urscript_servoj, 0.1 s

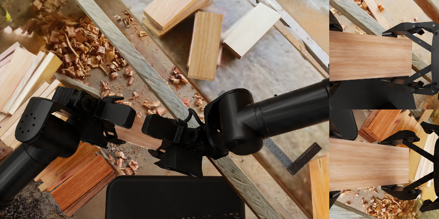R joints 82 -144 -56 -132 -103 21 -30, 305 26 256, 24 53 -82, 91 -42 0, 74. L joints -32 50 -47 -122 -4 33 -86, 344 108 257, -21 -46 -86, -91 42 0, 74. Camera 191 18 1119, 22 -3 -98, -12 -99 0
servoj([1.4357, -2.5160, -0.9775, -2.2973, -1.7931, 0.3597, -0.5193]) # right
rq_move(75) # right
servoj([-0.5547, 0.8666, -0.8288, -2.1326, -0.0779, 0.5705, -1.4971]) # left
rq_move(75) # left

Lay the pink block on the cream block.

servoj([1.4353, -2.5148, -0.9770, -2.2977, -1.7917, 0.3597, -0.5182]) # right
rq_move(174) # right
rq_move(157) # left
